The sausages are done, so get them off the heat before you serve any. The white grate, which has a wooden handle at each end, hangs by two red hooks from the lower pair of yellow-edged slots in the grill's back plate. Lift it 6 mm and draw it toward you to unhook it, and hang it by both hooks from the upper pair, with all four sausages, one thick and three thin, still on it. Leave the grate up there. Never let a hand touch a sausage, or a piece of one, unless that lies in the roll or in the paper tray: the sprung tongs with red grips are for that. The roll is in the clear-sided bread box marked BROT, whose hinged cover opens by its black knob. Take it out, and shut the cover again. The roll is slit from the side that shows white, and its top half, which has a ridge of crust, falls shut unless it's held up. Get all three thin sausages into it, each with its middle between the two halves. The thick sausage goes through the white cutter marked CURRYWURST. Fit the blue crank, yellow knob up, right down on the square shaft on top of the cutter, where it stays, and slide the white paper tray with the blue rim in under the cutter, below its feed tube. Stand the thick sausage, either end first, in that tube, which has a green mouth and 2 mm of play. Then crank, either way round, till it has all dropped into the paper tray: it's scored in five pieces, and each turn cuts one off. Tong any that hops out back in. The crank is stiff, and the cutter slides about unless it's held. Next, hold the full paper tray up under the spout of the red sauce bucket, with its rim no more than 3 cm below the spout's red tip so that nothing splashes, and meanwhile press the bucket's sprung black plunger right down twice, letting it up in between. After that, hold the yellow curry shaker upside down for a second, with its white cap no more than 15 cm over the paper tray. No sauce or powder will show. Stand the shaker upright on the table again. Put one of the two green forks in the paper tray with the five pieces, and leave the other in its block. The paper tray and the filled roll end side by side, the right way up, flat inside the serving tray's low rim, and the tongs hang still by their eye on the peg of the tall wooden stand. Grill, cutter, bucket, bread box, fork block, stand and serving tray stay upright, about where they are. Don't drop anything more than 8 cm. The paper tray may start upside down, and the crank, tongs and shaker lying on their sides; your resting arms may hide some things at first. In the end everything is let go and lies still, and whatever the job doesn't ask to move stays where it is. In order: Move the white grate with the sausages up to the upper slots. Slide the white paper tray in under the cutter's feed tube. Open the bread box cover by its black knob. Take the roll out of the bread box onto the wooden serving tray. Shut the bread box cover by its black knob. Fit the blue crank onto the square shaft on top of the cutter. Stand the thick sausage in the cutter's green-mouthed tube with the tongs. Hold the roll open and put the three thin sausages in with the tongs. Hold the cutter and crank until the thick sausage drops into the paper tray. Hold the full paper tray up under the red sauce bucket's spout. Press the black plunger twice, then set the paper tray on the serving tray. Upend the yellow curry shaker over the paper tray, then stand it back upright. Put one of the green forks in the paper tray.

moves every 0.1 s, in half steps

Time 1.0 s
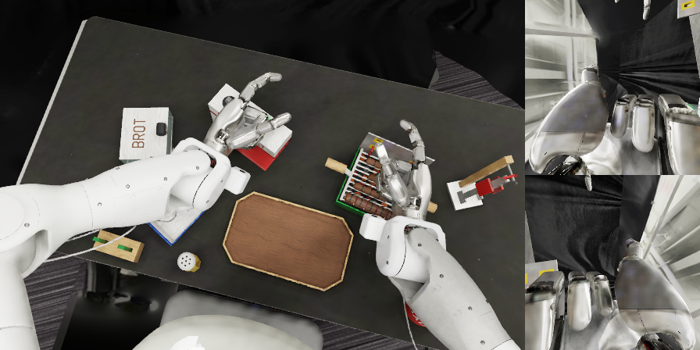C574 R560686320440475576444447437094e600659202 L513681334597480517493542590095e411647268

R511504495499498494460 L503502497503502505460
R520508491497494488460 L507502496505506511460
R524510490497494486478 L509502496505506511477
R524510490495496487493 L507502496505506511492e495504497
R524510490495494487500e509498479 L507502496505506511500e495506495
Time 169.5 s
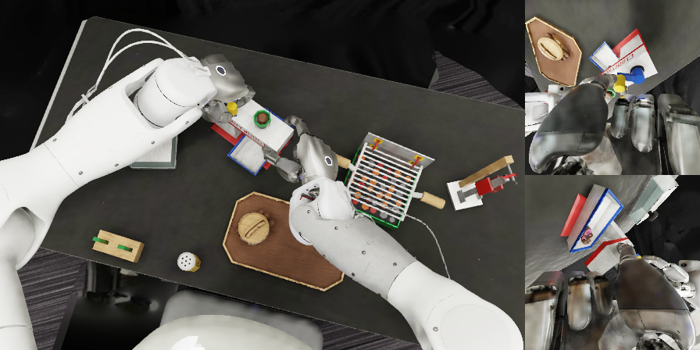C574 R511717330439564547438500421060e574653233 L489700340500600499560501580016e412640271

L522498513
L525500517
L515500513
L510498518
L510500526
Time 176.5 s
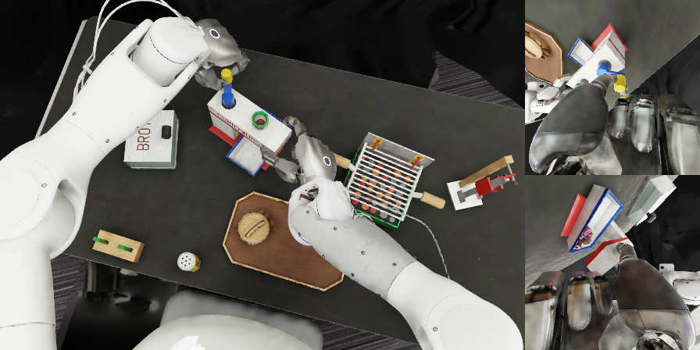C574 R510716330439564546439500420060e574653233 L485700358500600500560500580016e425638276

L482498500
L482500494
L479500489
L474500488e468488493
L484498492e479486497
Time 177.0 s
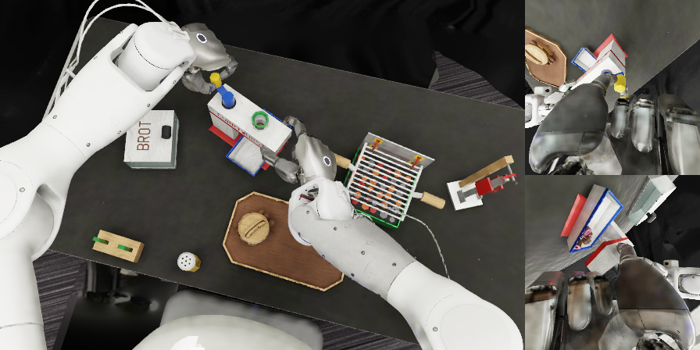C574 R510717330439564546439500420060e574653233 L480700356500600500560500580016e419637274

L488498486
L487500479
L486500477
L490500484
L496500482
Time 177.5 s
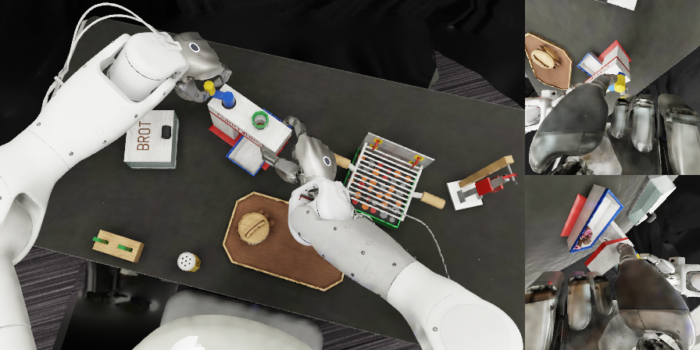C574 R510717330439564546439500420060e574653233 L477700351500600500560500580016e412636272

L498500476
L500500473
L500500482
L506500482
L513500476
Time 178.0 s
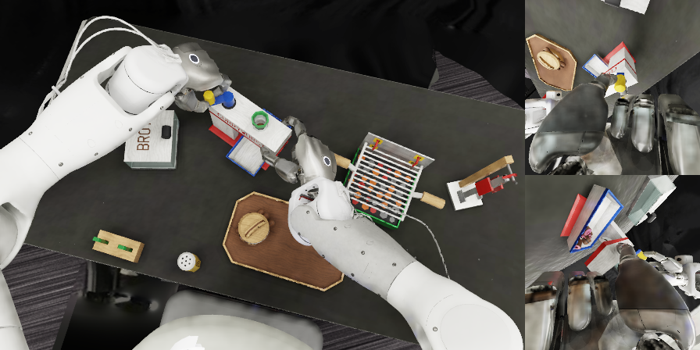C574 R510717330439564546439500420060e574653233 L478700346500600500560500580016e408636270

L514500474
L512500481
L515500486
L523500486
L529500483
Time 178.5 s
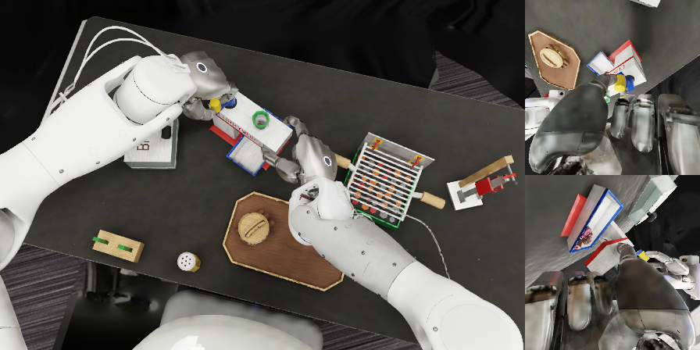C574 R510717330439564547439500421060e574653233 L482700341499600500560500580016e407636269

L521500487
L523500494
L530500497
L532498496
L520498499
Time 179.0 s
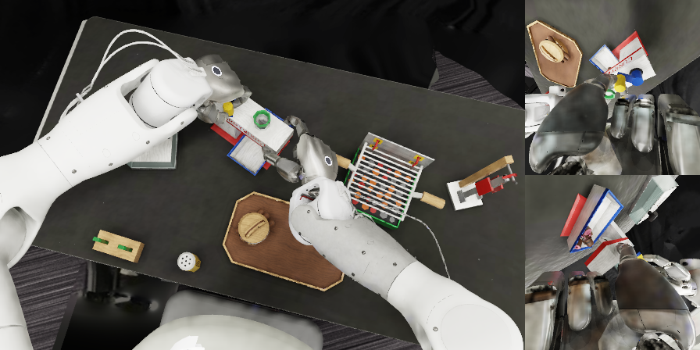C574 R511717330439564547439500421060e574653233 L488700340500600500560500580016e411637271

L520500506
L525500510
L526500514
L517500512
L512500516
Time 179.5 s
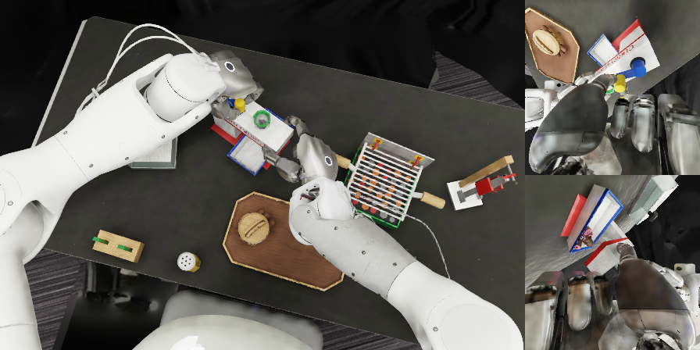C574 R511717330439564547439500421060e574653233 L494700342501600499561500580016e416638273

L511500522
L509500522
L507500521
L503500520
L498500519
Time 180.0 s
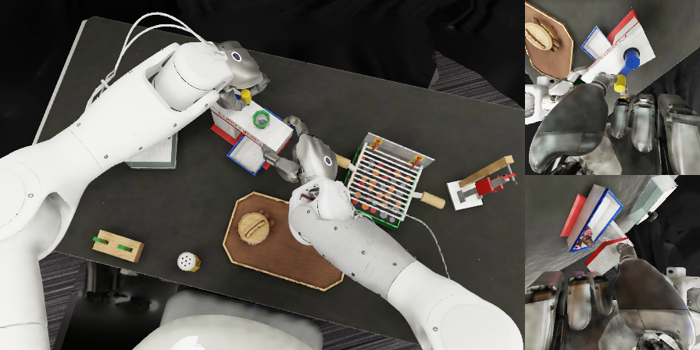C574 R510716330439564547439500421060e574653233 L496700347501600499561500579016e422638275

L498500519
L498500517
L497500515
L497500513
L498500511
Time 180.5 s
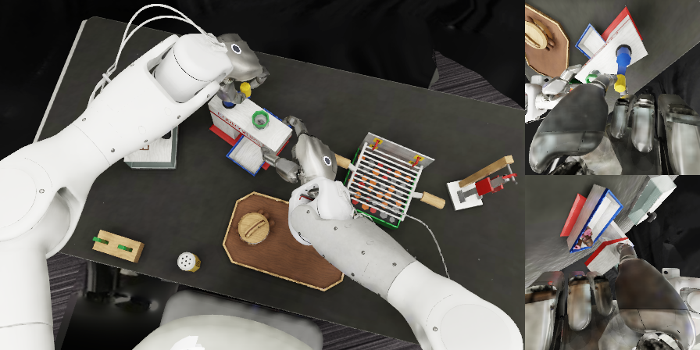C574 R510716330439564547439500421060e574653233 L496700350501600499561500580016e425637276

L496500509
L496500509
L496500509
L494500508
L494500508
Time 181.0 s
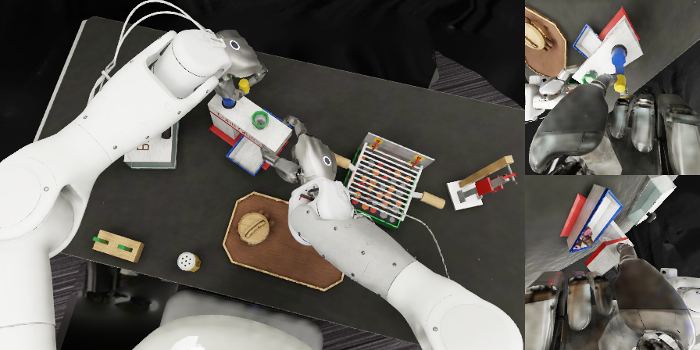C574 R510716330439564547439500420060e574653233 L495700353501600499560500580016e426637276

L494500510
L496500509
L496500507
L496500507
L494500510
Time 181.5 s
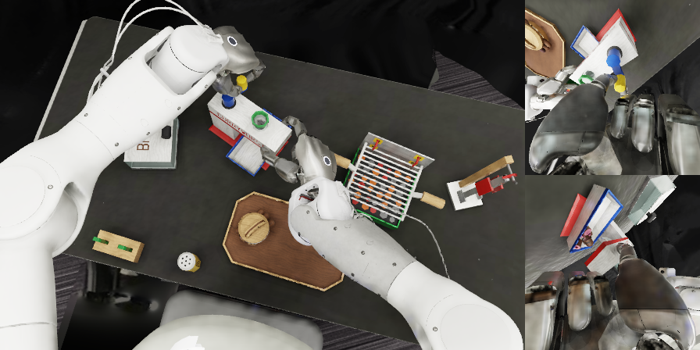C574 R510716330439564546439500420060e574653233 L494700355501600499560500580016e427637276

L496500509
L497500505
hold
hold
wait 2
R500500500500500500528 L500500500502502500532
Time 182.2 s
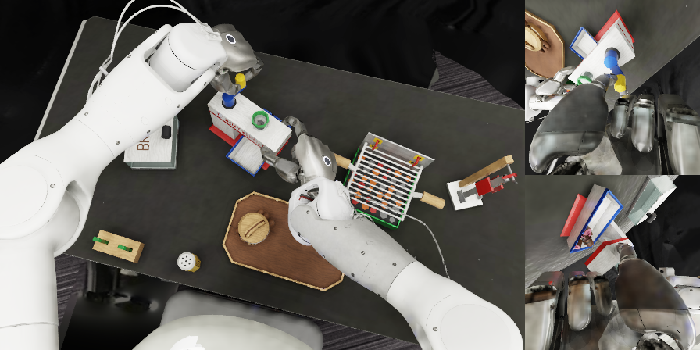C574 R510717330439564547439500421063e574653233 L493700356500600500561500580018e428637276

R500500500500500500528 L500500500500502500532
R498498499500500500515 L500500500500500500521
R498498499 L504500499
hold
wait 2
R514470488 L503466497
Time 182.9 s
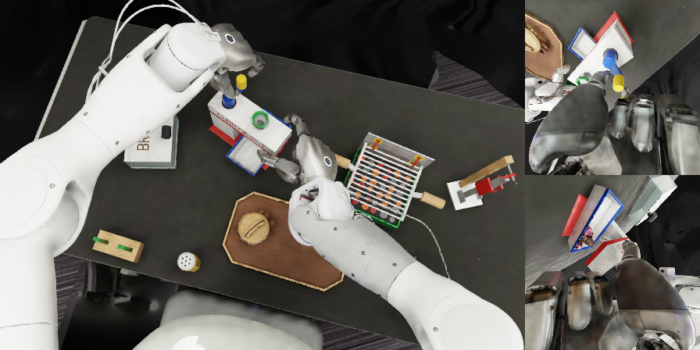C574 R511715329439564546439499421081e575652232 L493699356500600500561500579041e428636276

R529438477 L501432498
R522438489502500500460 L500432502500500500487
R506448499500500500460 L500446500500500500487
R500472500500500500460 L500470498
R500494502500500500460 L500492500
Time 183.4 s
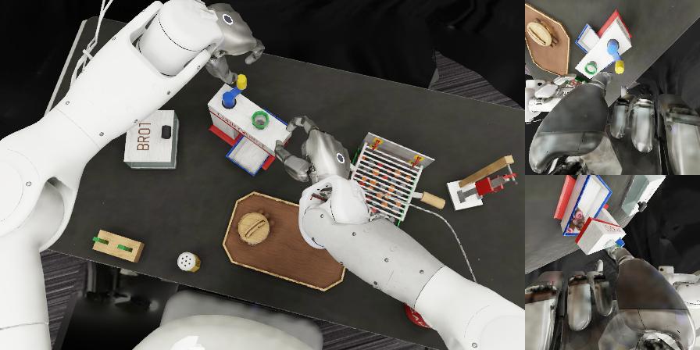C574 R514703327439564547439500421013e582643230 L493686356500600501561499579031e425631277

R500502498500500500478e497492505
Re497492503
hold
hold
hold
R504498499e503498497
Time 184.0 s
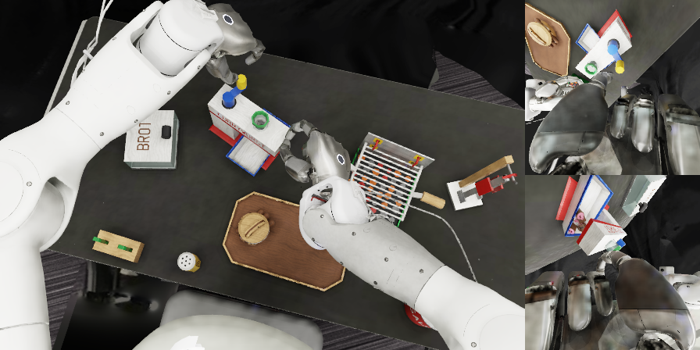C574 R515704327439564547439500421000e581642231 L493686356500600501561499579031e425631277

R522492497503496495500e516492490
R548486493504490489500e534486478
R571482487504486483500e547480464
R589478477506484480500e558476451
R602476463505480478500e565474435
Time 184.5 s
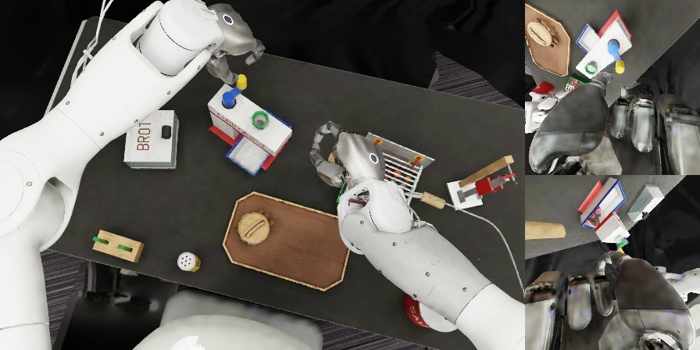C574 R531699322443570542450511414000e593637220 L493686356500600501561499579031e425631277

R614476450504480474500e567472420
R618476437502480473500e566472406
R623478419497480472500e561476393
R621484403493480473500e554482382
R616488392492482475500e541492373
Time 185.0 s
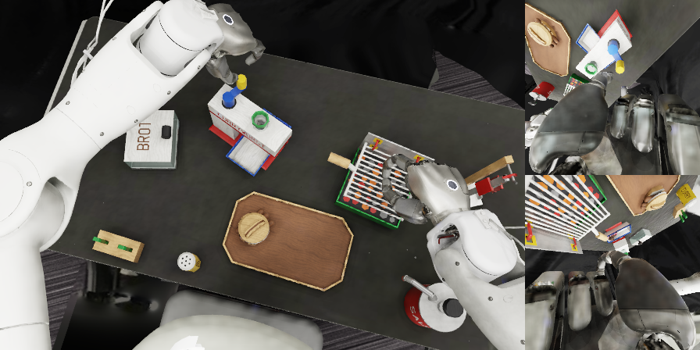C574 R563693300456585530474520405000e609632193 L493686356500600501561499579031e425631277

R606492384490486476500e530500369
R592498379487490479500e516510371
R577504377486492483500e503520374
R566508379486494485500e492528381
R551508387485496489500e480532392
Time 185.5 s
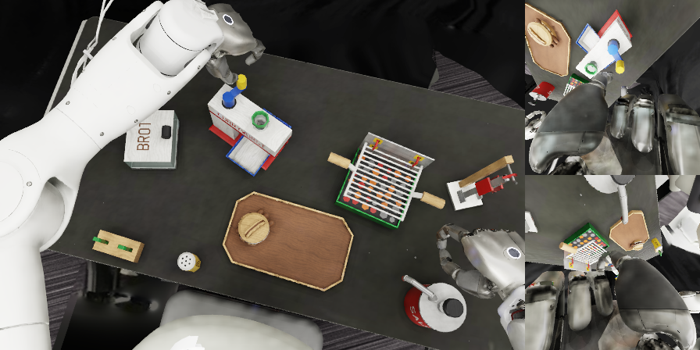C574 R584694267470594514487511401000e611636159 L493686356500600501561499579031e425631277

R537510398486498493500e475536405
R528514409488500495500e470536419
R517510426491502496500e470538433
R509506442491502498500e472534451
R504506458494502499500e479524466
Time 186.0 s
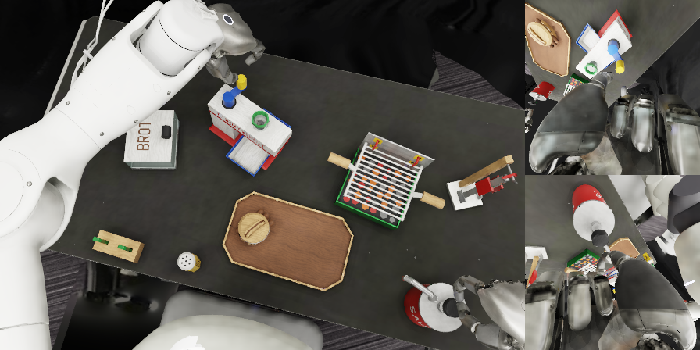C574 R590697246474596505487501401000e604645141 L493686356500600501561499579031e425631277

R503504479e488514482
R502502491e497506495
hold
hold
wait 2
L502506493498500499500e498506499
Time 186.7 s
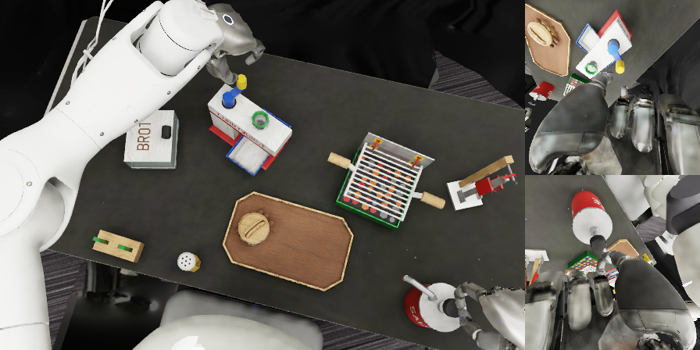C574 R590697244474596504487501401000e602646138 L493686356500600500561500579031e424632276

L507522480497502495500e486520495
L512538462495504489500e471536489
L512544448496504482500e458550479
L510540438497502478500e445558470
L503532436499500478500e439560461
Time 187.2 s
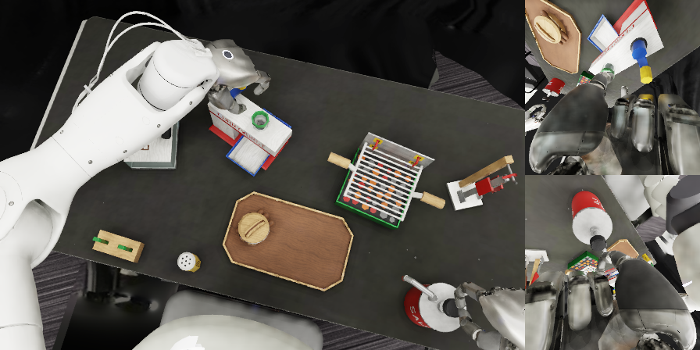C574 R590697244474596504487501401000e602646138 L497695344514599496563494577031e416642272

L493518436503498477500e435558452
L481500439505496478500e431550443
L472486443510494481500e432538438
L469474448512492483500e434526438
L466468453513492487500e440516440
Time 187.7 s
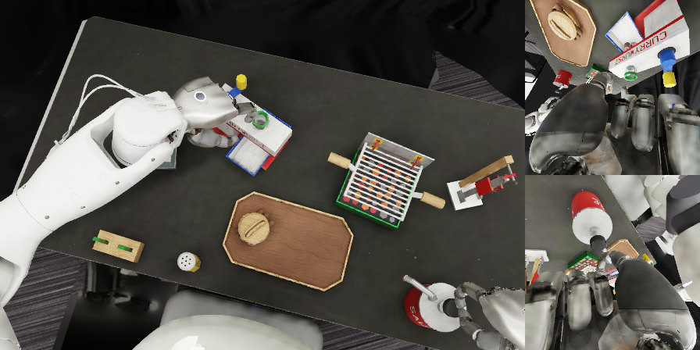C574 R590697244474596504487501401000e602646138 L492691326535594505556475579031e397654256

L469464458514494490500e450506446
L475468465513496495500e461500456
L481474474510498498500e472496470
L488486486506500499500e484496483
L495496497e494498493
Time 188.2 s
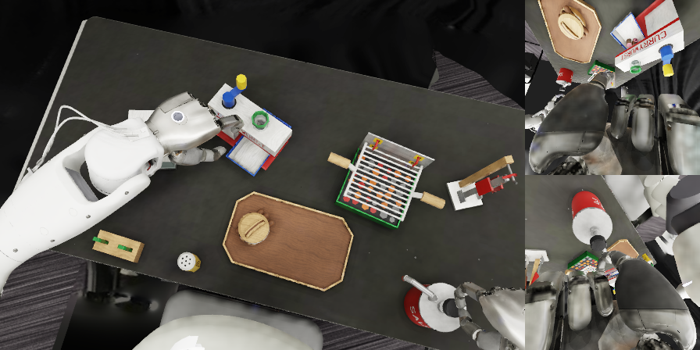C574 R590697244474596504487501401000e602646138 L487685319538591514553466577031e389654247

hold
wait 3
L503518503500498498500e504506499
L510568514497496495500e515520503
L514626517496494493500e528534506
L515660505496496493500e534542504
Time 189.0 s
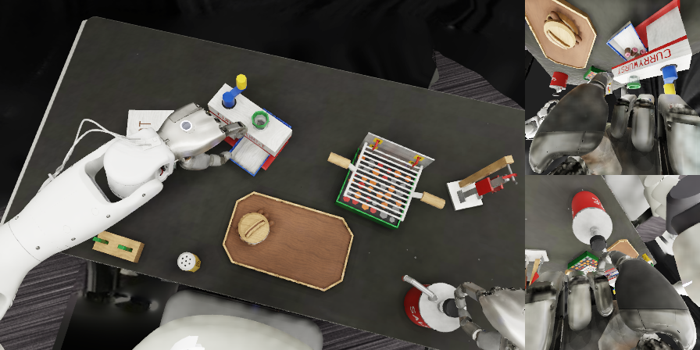C574 R590697244474596504487501401000e602646138 L489705321542590514549465579031e392659247

L514668488e538544503
L513642476501504498500e535536502
L509586479e523522501
L504530491e508508500
hold
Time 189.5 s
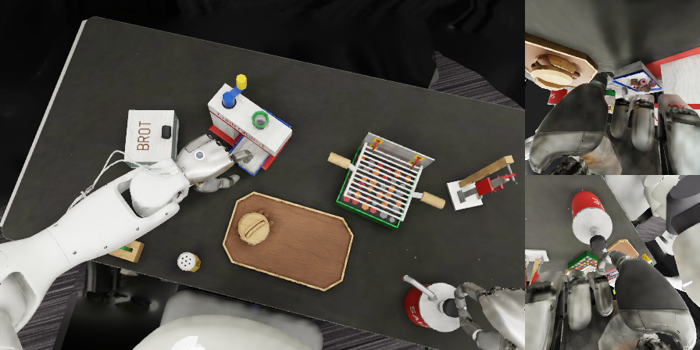C574 R590697244474596504487501401000e602646138 L491730317543589513550464579031e399666248

hold
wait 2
L502508508
L504516516500498502500
L505512511
L508516506
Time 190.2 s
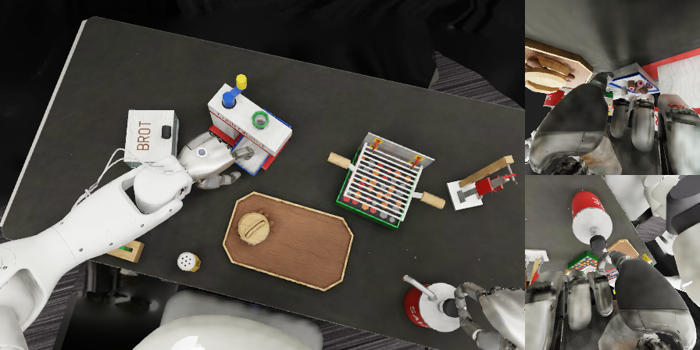C574 R590697244474596504487501401000e602646138 L492732320542589514549464579031e401667249

L509524504
L511524504
L507512502500500498471
L504502499500500498471e502494508
Le498492507
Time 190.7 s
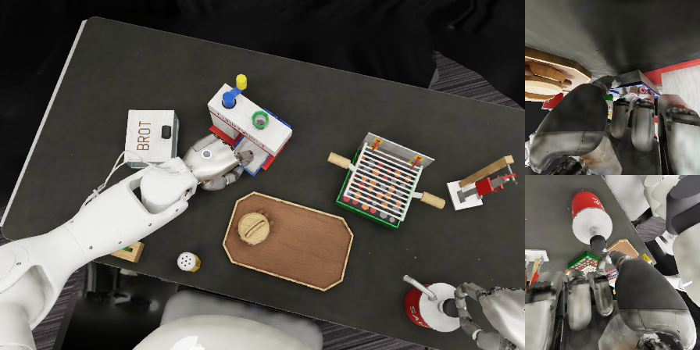C574 R590697244474596504487501401000e602646138 L493736320543589514549464579000e404669250

hold
hold
hold
L498496500
L498494500
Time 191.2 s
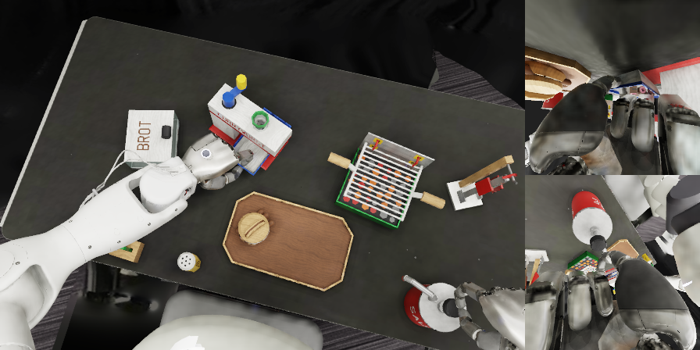C574 R590697244474596504487501401000e602646138 L493736321543589514549464579000e403668250

L492496492
L485498481
L482500478
L483500479
L486500483
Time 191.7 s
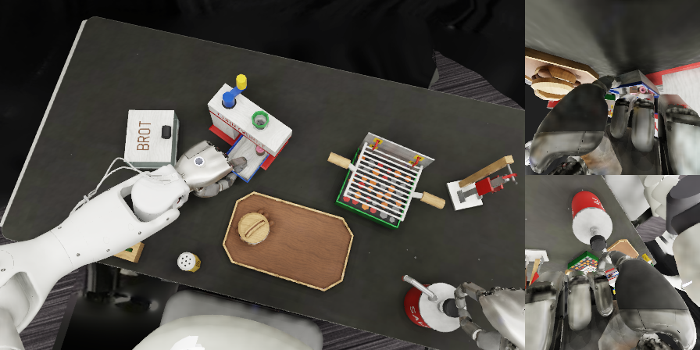C574 R590697244474596504487501401000e602646138 L490735316543589514549464579000e399666247

L485500481
L483500479e481482498
L483500479e481480498
L483498479
L482500478
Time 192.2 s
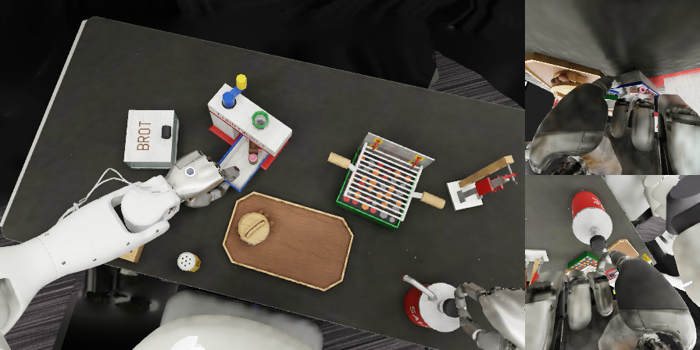C574 R590697244474596504487501401000e602646138 L485735310543589514549464579000e394662246

L482500478
L482500478
L486502483
L482484478
L476464469
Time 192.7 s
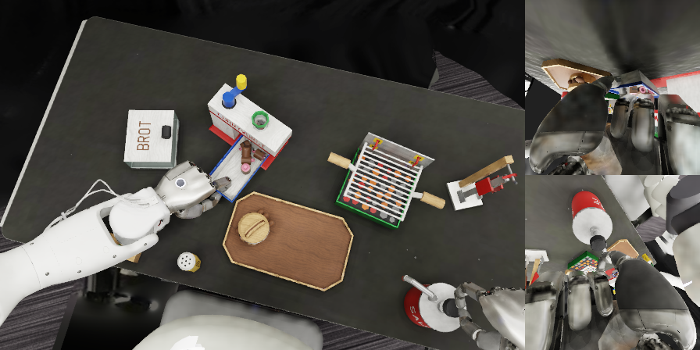C574 R590697244474596504487501401000e602646138 L481732303543589514549464579000e388658243

L469462466
L466464463
L472462470
L480458478
L489476488
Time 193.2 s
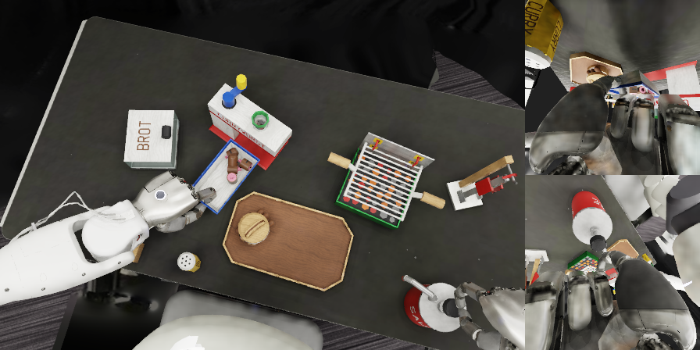C574 R590697244474596504487501401000e602646138 L474722296543589514549464579000e380646239

L495496497
hold
hold
hold
L525468486500512500500
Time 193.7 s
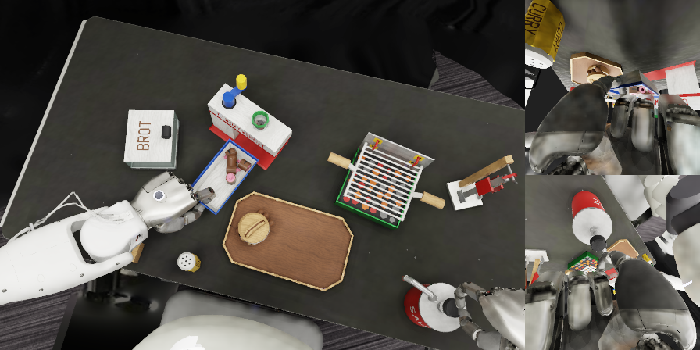C574 R590697244474596504487501401000e602646138 L475720295543589513551464578000e380645239

L549436472498524500500
L555428472499528502500
L555430470500528502500
L555428470500526500500
L555428470500526500500
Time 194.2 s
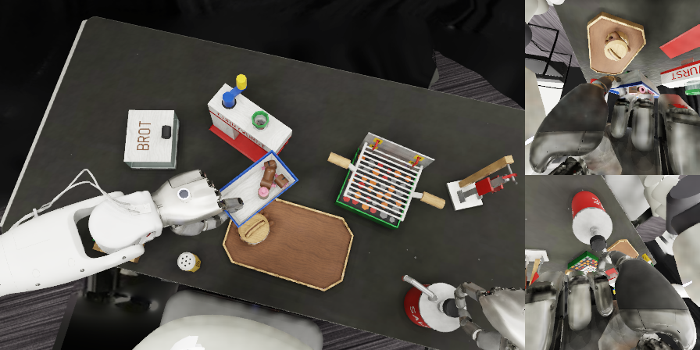C574 R590697244474596504487501401000e602646138 L489703287544590502568465565000e380642242

L531460482500516500500
L507492496
hold
hold
hold
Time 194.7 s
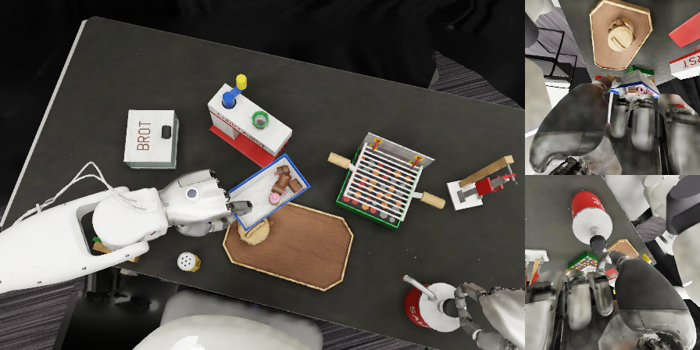C574 R590697244474596504487501401000e602646138 L493698285544590499572465560000e381642244

hold
L511510495e507512504
L543538483494502501500e529544520
L584566463488506503500e559576533
L615576439490512502500e584590540
L625570423493516504500e596584539
